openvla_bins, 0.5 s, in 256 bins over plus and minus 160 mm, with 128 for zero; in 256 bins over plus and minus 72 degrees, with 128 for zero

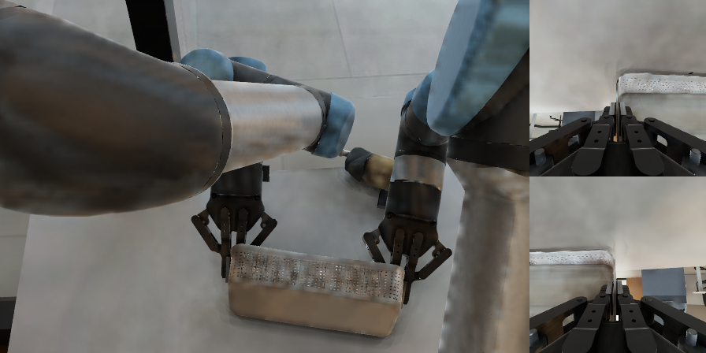R 188 165 770, -22 95 -21, 97 19 -15, 3. L -47 134 793, -5 100 -4, 100 5 -4, 3. Camera 746, 0 -64 -77

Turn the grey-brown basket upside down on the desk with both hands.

134 101 132 128 129 129 166 130 102 131 128 128 128 159
